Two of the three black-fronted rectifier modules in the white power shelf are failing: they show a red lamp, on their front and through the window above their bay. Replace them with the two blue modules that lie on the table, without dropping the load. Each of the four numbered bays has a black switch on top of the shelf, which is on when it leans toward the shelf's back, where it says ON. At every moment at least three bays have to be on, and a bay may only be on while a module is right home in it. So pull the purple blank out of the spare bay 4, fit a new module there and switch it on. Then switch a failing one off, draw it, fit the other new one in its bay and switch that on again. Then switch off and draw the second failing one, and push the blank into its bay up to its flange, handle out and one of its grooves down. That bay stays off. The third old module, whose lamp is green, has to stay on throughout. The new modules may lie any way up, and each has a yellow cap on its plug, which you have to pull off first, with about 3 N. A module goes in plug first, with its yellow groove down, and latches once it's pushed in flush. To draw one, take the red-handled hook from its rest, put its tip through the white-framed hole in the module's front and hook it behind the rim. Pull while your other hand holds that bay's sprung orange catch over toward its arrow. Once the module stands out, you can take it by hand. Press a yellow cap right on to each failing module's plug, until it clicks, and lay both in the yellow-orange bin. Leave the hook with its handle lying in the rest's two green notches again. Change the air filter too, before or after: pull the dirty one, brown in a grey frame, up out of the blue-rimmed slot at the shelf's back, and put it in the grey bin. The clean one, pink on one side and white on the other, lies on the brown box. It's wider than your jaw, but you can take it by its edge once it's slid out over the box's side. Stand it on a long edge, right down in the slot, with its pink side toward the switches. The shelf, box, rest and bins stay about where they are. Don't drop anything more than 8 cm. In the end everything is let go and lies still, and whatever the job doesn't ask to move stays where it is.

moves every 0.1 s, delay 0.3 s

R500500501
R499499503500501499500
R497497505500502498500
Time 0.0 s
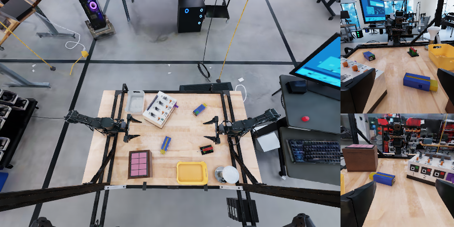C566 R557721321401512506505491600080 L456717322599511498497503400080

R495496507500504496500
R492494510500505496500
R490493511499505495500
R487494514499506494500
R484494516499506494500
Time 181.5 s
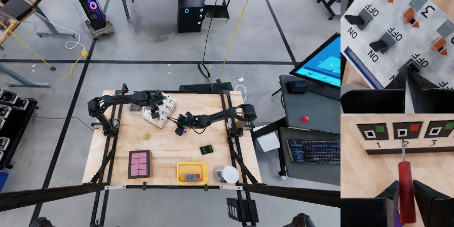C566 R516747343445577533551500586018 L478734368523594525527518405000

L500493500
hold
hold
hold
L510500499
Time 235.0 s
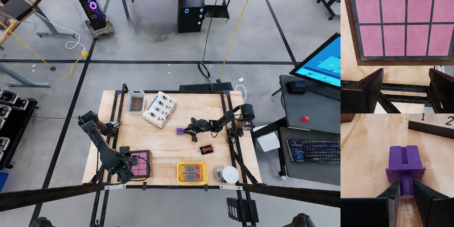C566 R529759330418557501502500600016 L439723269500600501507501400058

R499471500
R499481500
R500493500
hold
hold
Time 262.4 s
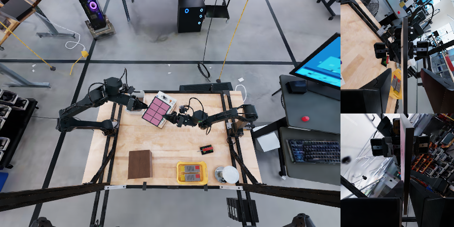C566 R491678329404472509482578560006 L473668338593534484518422440036

L505502500
L505502499501500499500
L504502499
L504502499
L504501499
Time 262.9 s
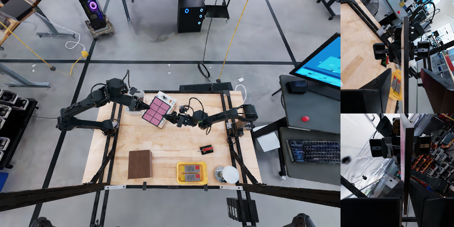C566 R491678329404472509482578560006 L476669337593534484518422440036

L505502499
L504502498
L502501500500500501464
L500500500500501500464
L500500500500500500476
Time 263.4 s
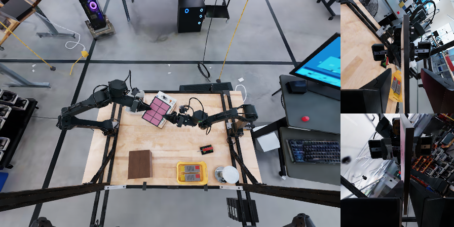C566 R491678329404472509482578560006 L478670337593533484518422439036

L500501499500500500495
L500500499500500500495
L500500500500500500495
hold
hold
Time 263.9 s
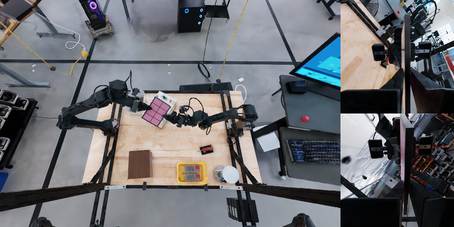C566 R491678329404472509482578560006 L478670336593534484518422440006

hold
hold
hold
hold
R500501500500500500528
R500499500500500500529
R500500500500500500522
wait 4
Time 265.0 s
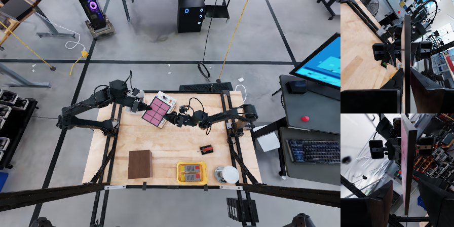C566 R491678329404472509482578560033 L478671336593534484518422440006

R503502500
R507502499
R508504499
R507501499
R506502499
R505502500
R505502499
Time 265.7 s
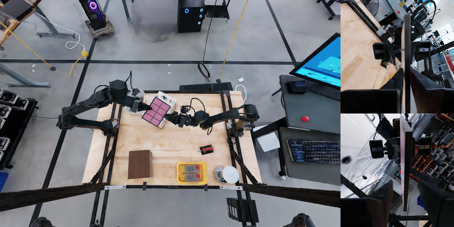C566 R493679329404472509482578560033 L478671336593534484518422440006

R505501499
R504502500
R504501500
R505502499
R505501499
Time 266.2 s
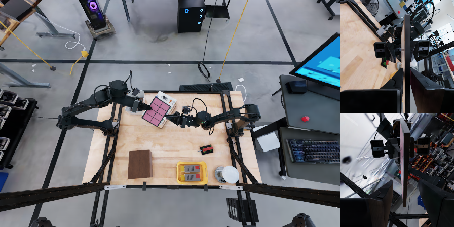C566 R496679329404472508482578560033 L478671336593534484518422440006

R505501500
R504502500
R505501499
R505501500
R503500500
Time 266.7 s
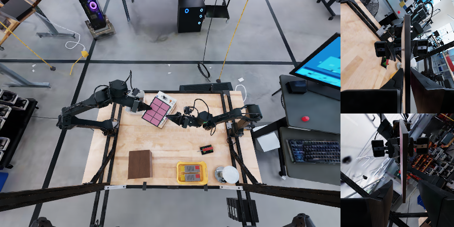C566 R498680329404472508482578560033 L478671336593534484518422440006

hold
hold
hold
hold
hold
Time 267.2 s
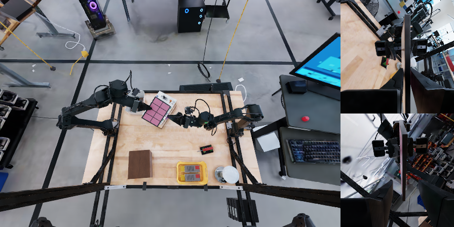C566 R500680329404472508482578560033 L478671336593534484518422440006

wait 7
R502504501502502497500
R508516506508506492500
R516531513515511485500
R523542518520514479500
R527545519522514477500
R526539515520510480500
R519527510513506487500
R509511505505503494500
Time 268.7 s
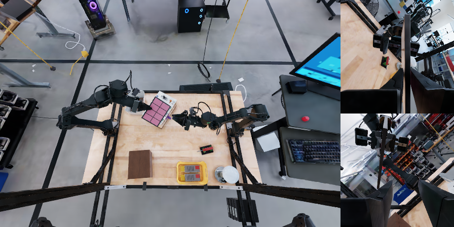C566 R507692334402490518508564577033 L478671336593534484518422440006

R502502502
hold
hold
hold
hold
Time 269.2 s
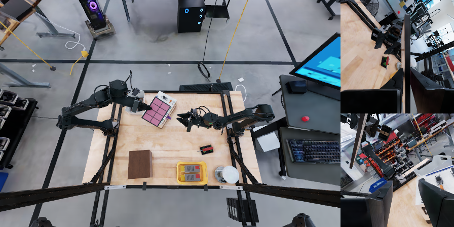C566 R513701337403502525523548585033 L478671336593534484518422440006

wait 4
R503506503503502498500
R512524509511507490500
R522543517520513480500
R531550521525516475500
R532545520524514475500
R525531514517509482500
R511513506508503492500
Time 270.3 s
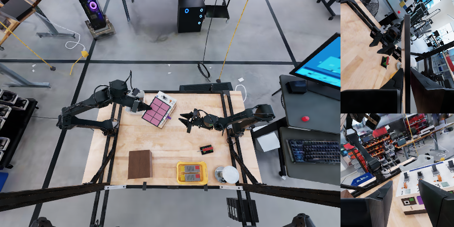C566 R519712342408512537539527588033 L478671336593534484518422440006

R503504500
hold
hold
hold
hold
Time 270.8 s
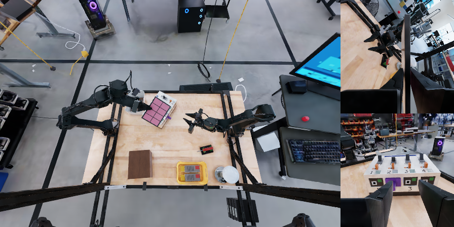C566 R527722347416521550551500586033 L478671336593534484518422440006

L500477500
L500454500
L499441500
L499443500
L500467500
L500489499
hold
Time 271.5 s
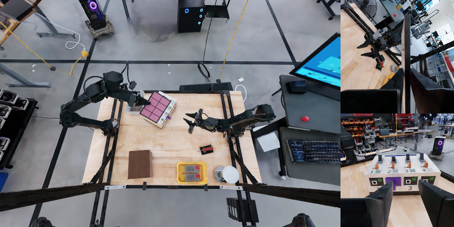C566 R527722346416521550551500586033 L478653337593534484518422440006

hold
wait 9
L503507506501498503495
L511528523502493511495
L519557545505486522495
L518582563507481533495
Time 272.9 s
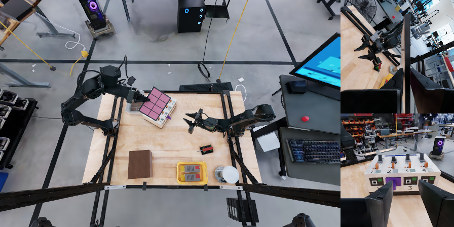C566 R527722346416521549551500586033 L478648337593534484518422440006

L506597571509481541495
L489601570509484545495
L474593563509488546495
L466578552507492543495
L466557537505495535495
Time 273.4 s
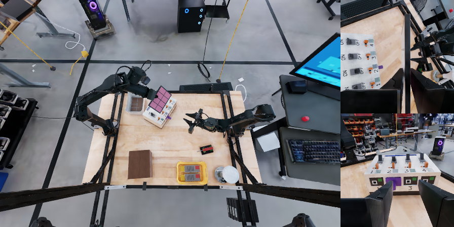C566 R527722346416521549551500586033 L484678359571570508560445443006

L477533521502498521495
L490513509501499509495
L498503502
hold
hold
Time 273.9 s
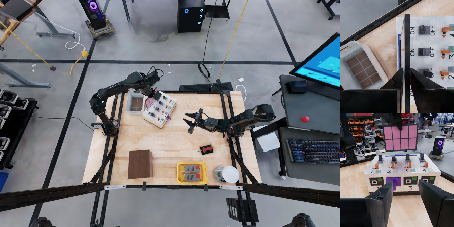C566 R527722346416521549551500586033 L470712382513596523586500449006

hold
L499502500
L499504500
L500506499
L500506499499501500495
L500505500
L500505499
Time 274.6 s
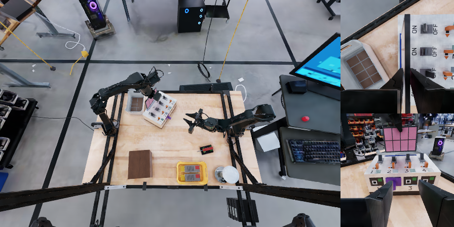C566 R527722346416521549551500586033 L470713382512597523586501449006

L500506500
L500505499
L500505499
L500505500
L500505500
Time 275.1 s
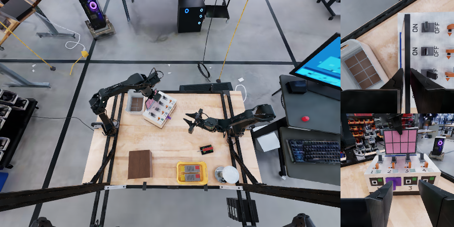C566 R527722346416521549551500586033 L470716382512597522586501449006

L500504500
L500505499
L500505499
L500505500
L499505500
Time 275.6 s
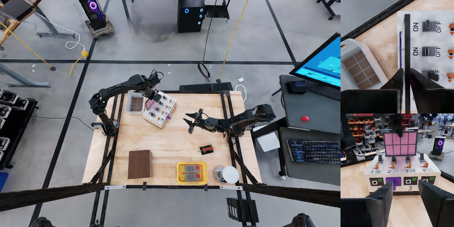C566 R527722346416521549551500586033 L470718382512597522586501449006

L500503500
hold
hold
hold
L501506500
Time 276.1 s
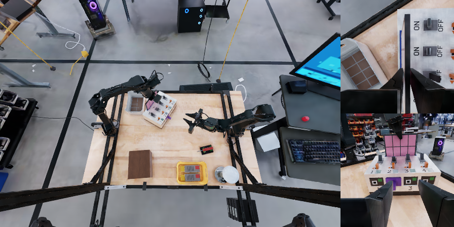C566 R527722346416521549551500586033 L470720382512597522586501449006

L500512500
L499516499
L500516499
L500515499
L500512500
L500512500
L500514500
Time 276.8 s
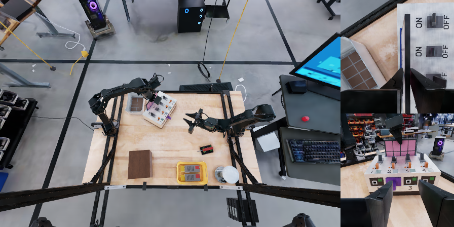C566 R527722346416521549551500586033 L470726382512597522586501449006

L499516500
L499516499
L500515500
L500513500
L500510499
